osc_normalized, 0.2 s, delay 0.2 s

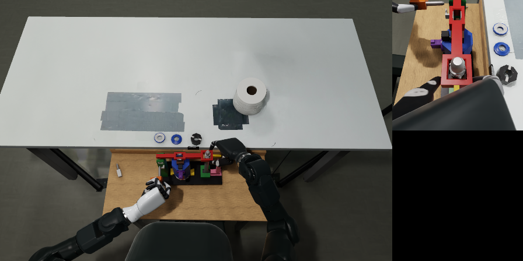R 468 -72 142, -4 70 -71, 100 5 0, 39, tips -16 83 195, -9 137 187, -19 101 133, -40 110 125, -61 122 120. L 367 111 113, 73 -10 -68, 6 -98 20, 17, tips 60 103 162, 52 153 157, 50 112 118, 72 114 107, 94 120 97. Camera 77 -37 1145, 44 2 -90, 5 -100 0

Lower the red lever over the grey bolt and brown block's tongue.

[0.001, -0.002, -0.036, 0.007, 0.011, 0.002, 0.58, 0.000, 0.000, 0.000, 0.000, 0.000, 0.000, 0.000, 0.000, 0.000, 0.000, 0.000, 0.000, 0.000, 0.000, 0.000, 0.000, 0.000, 0.000, 0.000, 0.000, 0.000, 1.00, 0.000, 0.000, 0.000, 0.000, 0.000, 0.000, 0.000, 0.000, 0.000, 0.000, 0.000, 0.000, 0.000, 0.000, 0.000]
